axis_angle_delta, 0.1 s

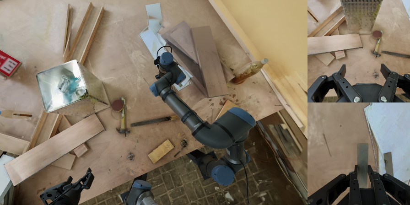R 761 -258 83, 0 0 -100, 3 -100 0, 27. L 380 364 415, 48 -2 -88, -2 -100 1, 88. Camera 439 -38 1083, 17 -7 -98, -40 -92 0

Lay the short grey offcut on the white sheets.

right position: 4.8 -5.6 -0.1; rotation: 0.00 0.00 1.00 21.0; gripper: 1.6
